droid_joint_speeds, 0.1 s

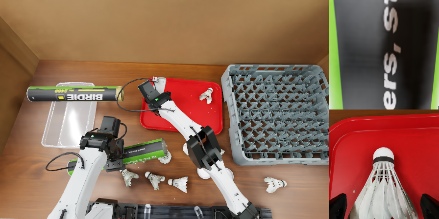R joints 39 155 136 -39 29 36, 541 83 41, 66 -8 -75, -12 -99 0, 73. L joints -2 75 54 -69 3 -104, 200 228 123, -1 -5 -100, 98 18 -2, 67. Camera 75 54 891, 41 0 -91, 3 -100 1

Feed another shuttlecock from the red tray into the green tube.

[-0.01, 0.07, 0.08, -0.07, -0.06, 0.01, 0.21, 0.00, 0.00, 0.00, 0.00, 0.00, 0.00, 0.72]
